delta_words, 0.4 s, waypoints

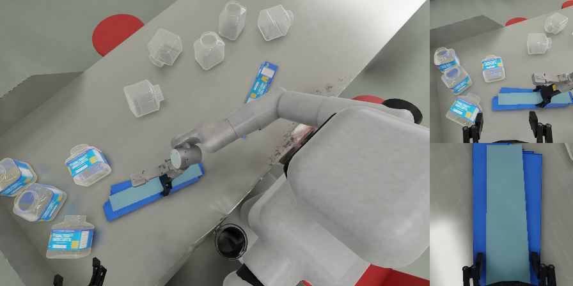R -213 939 121, -50 84 -22, -39 1 92, 70. L -279 547 -113, -35 58 73, 91 4 41, 70. Camera 959, 0 96 29, 100 0 0

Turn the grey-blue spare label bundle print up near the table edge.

R left 1 down 6 away 1 tipaway 0 close 40
